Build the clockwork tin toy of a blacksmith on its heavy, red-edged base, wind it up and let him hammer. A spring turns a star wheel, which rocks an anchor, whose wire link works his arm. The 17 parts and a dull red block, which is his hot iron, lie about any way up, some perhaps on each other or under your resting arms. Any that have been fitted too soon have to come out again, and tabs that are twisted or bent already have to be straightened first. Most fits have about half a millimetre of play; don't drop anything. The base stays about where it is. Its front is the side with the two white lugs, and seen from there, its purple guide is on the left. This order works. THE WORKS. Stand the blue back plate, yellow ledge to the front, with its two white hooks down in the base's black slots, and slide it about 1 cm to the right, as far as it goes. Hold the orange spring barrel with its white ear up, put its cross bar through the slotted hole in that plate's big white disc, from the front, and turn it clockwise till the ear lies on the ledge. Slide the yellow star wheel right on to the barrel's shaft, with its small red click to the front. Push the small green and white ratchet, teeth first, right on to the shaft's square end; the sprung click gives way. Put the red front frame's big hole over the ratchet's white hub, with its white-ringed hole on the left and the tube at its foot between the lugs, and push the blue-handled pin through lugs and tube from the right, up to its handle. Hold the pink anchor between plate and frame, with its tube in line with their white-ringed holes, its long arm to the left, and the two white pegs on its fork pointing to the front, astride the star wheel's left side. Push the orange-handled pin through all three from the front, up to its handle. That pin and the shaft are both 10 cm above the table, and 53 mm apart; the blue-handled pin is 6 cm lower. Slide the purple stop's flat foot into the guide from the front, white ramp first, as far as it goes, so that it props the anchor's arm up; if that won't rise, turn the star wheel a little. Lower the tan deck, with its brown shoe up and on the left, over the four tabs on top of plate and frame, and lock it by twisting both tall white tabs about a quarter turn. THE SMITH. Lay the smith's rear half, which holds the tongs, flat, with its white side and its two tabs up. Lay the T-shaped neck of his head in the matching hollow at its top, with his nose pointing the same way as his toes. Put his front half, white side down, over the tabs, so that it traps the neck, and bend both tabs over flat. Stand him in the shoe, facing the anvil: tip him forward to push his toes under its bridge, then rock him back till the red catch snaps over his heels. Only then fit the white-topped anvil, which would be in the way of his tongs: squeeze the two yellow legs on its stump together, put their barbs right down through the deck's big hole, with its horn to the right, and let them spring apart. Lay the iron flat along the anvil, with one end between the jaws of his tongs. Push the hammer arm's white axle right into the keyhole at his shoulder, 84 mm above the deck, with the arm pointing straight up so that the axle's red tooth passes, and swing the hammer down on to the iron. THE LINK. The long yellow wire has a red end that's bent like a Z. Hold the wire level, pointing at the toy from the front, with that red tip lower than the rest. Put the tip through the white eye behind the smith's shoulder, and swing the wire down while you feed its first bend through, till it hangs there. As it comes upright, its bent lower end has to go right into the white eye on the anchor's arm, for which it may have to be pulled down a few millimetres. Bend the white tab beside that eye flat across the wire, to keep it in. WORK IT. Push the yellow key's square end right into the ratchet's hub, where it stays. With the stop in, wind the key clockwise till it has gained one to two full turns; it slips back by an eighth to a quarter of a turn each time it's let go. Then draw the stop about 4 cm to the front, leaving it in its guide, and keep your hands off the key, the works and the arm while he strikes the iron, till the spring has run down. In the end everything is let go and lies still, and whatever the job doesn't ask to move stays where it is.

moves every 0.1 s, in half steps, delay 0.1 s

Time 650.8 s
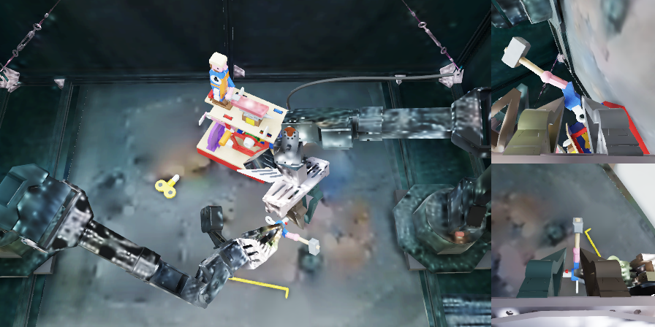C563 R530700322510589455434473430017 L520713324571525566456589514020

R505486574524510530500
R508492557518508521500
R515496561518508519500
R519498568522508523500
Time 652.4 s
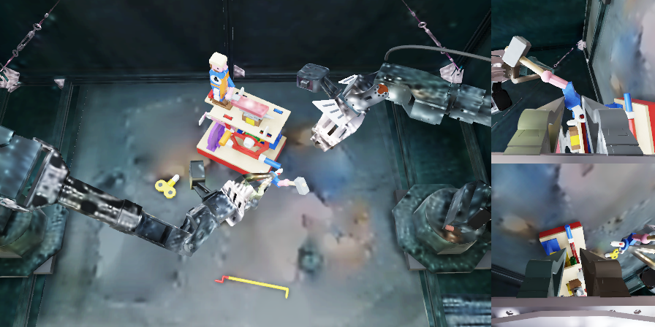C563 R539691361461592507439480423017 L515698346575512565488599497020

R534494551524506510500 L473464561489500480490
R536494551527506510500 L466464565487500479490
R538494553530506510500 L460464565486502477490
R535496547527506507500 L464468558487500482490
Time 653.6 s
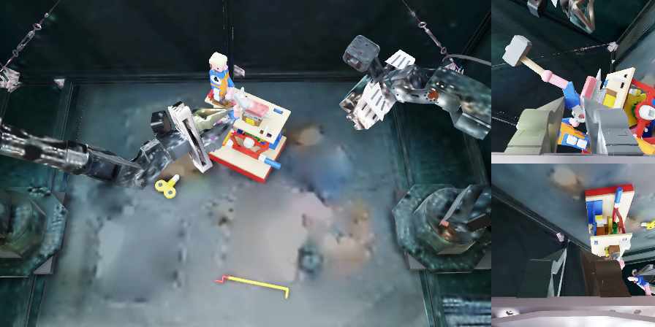C563 R552682379449575542438502421017 L495682372580499560527590467020

R504516504 L447498535483502489490
R503512503 L462502529490500493490
R501508501 L467506521490500496490
R500506500 L469508517490500496490
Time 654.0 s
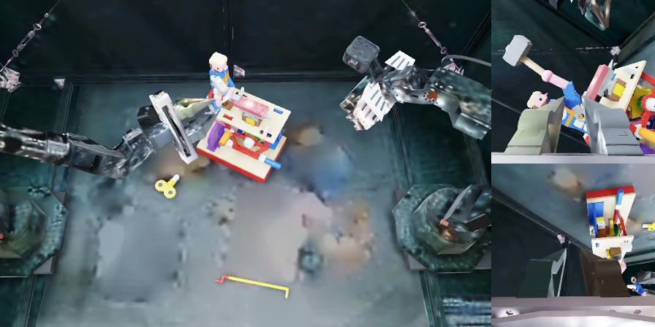C563 R552684379450576542438502422017 L488680376581498559533585458020

L470508518490500496490
L474508517492500497490
L477510517493498499490
L479510515493498499490
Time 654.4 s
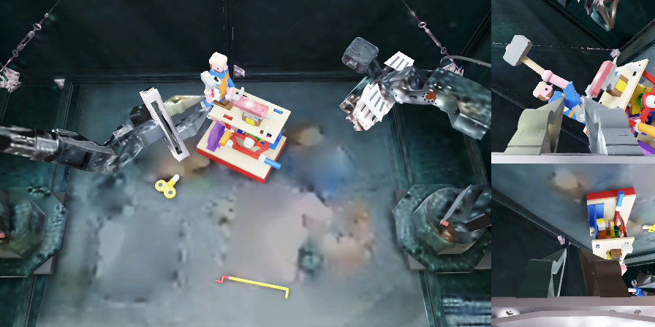C563 R552684379450576542438502422017 L484680378582497558535581454020

L479510515493498499490
L479510515493498499490
L483512514
L489512511
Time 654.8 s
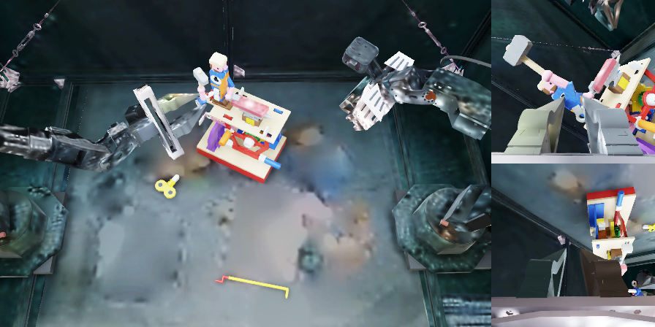C563 R552684379450576542438502422017 L481680379582497557537579451020

L493512510
L493510510
L494512511
L497510508
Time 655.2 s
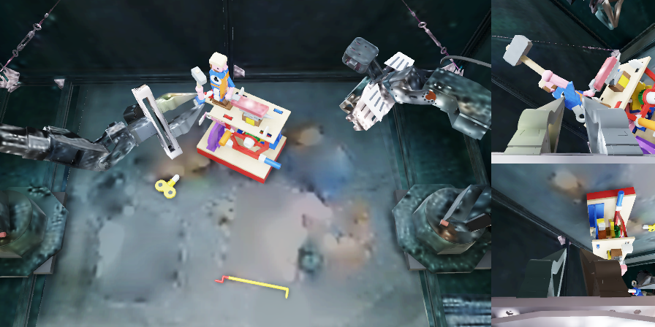C563 R552684379450576542438502422017 L480680379582498558537579451020

L499508504
L500508503
L500506500
L500504500
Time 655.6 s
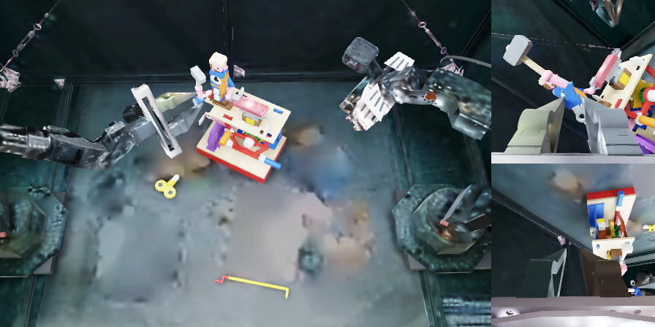C563 R552684379450576542438502422017 L480681380581498558537579451020

hold
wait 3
L504500504500488500490
L507500507499474501490
L514494503500466500490
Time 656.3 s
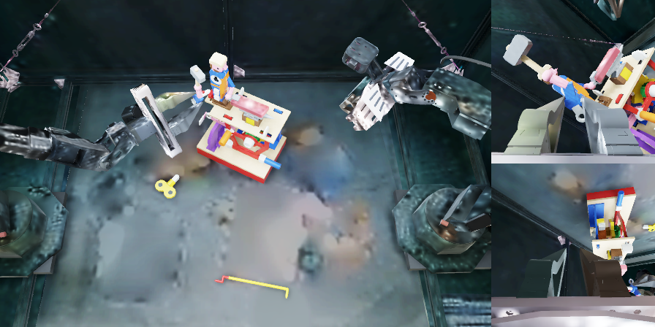C563 R552684379450576542438502422017 L479682382578500563539579452020

L518492499499464499490
L516490502497462497490
L514490503497462497490
L514490503497462497490
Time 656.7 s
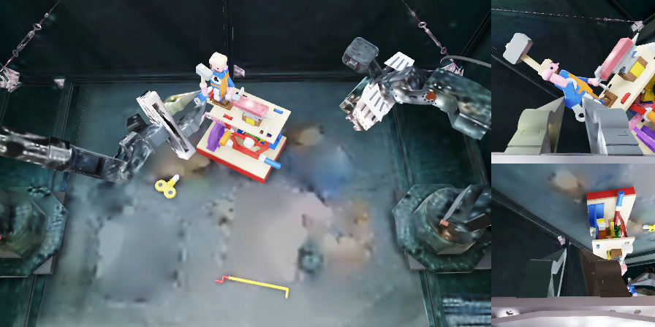C563 R552684379450576542438502422017 L481683383562501579547579462020

L514490503499462499490
L511488500500476497490
L510488496500490497490
L507490496
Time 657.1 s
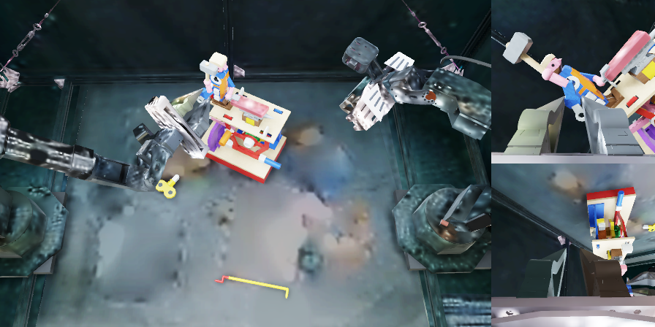C563 R552684379450576542438502422017 L482683384545502589553579471020

L509488494
L510488493
L509488492
L507490493
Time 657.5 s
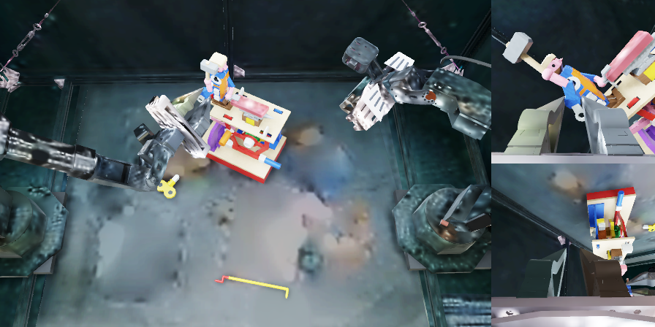C563 R552684379450576542438502422017 L482682384545502589554579471020

L504494496
L501494499
L501496499
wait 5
L501500504500498497490
L503500509501494496490
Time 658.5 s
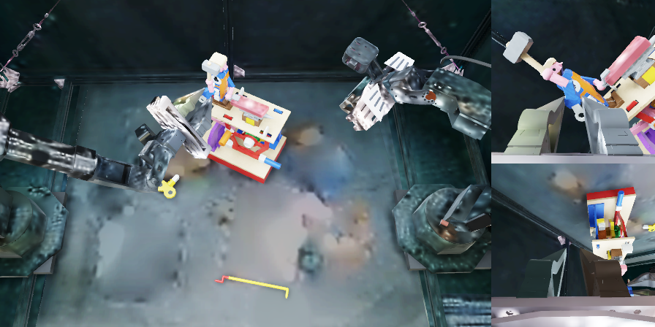C563 R552684379451576542438502422017 L483681383545501589554579471020

L503500511500494494490
L503504514500494494490
L503506517
L503506517
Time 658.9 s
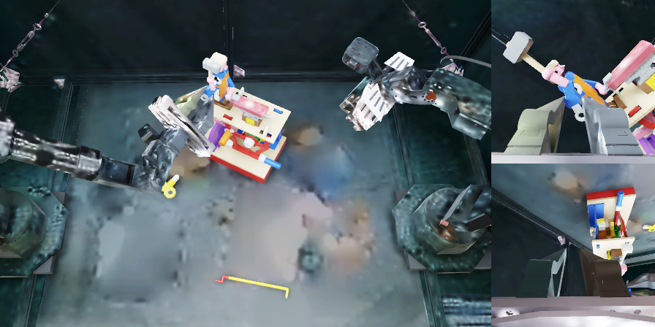C563 R552684379451576542438502422017 L484681384544499590557578473020

L503504520
L501506521
L503506520
L503506520
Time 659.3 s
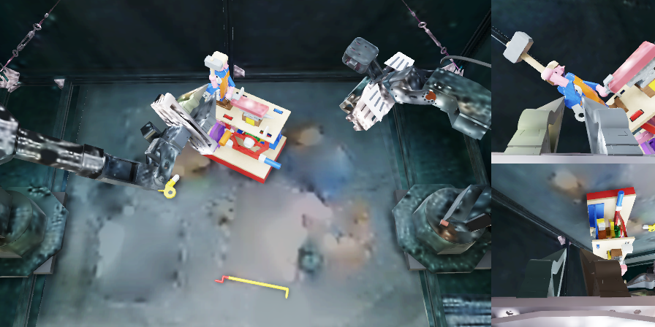C563 R552684379451576542438502422017 L485681385543499590557578474020

L501506516
L500506514
L500504511
L499506510
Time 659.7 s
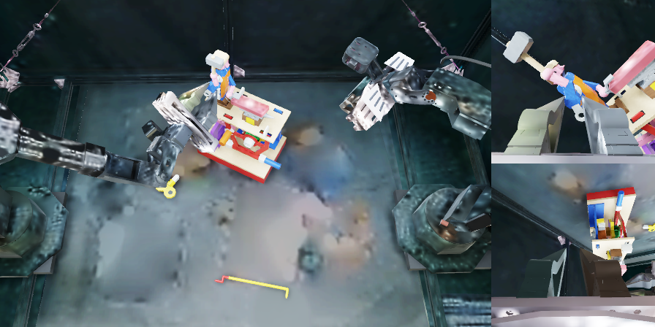C563 R552684379451576542438502422017 L485681386543499590557578474020

L499504510
L497504508
L499504507
L500504506
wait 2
